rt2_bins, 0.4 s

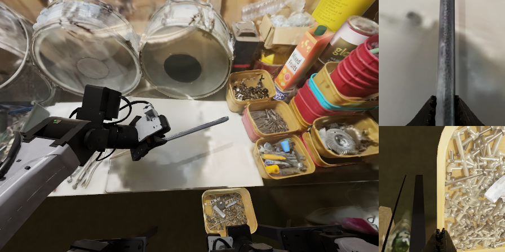R 23 -73 -35, 18 0 -98, 98 4 18, 2. L 291 144 171, 22 -68 -70, -95 -31 1, 15. Camera 102 81 593, 48 -4 -87, -5 -100 2

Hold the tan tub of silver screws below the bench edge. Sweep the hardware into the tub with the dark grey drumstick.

0 124 127 173 127 127 125 255 131 129 113 126 129 127 224
